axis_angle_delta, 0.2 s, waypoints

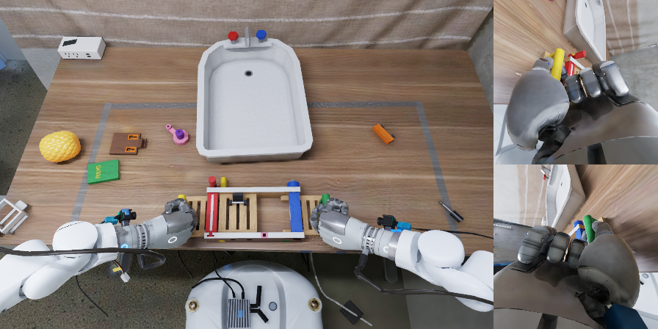R 431 -187 72, 88 -1 -47, -1 -100 0, 17, tips -46 -148 231, -44 -171 231, -20 -142 134, 1 -143 131, 21 -149 123. L 436 184 67, 88 0 -47, -1 -100 -2, 14, tips -62 153 217, -62 176 218, -32 149 122, -11 150 120, 9 156 112. Camera 158 9 845, 46 1 -89, -1 -100 -1

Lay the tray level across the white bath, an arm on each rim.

right position: -0.1 0.2 0.4; rotation: 0.60 0.24 -0.76 0.2; gripper: 0.0; middle: 0.0 0.0 0.0
left position: 0.0 -0.3 0.3; rotation: -0.99 0.17 -0.03 0.1; gripper: 0.0; ring: 0.0 0.0 0.0
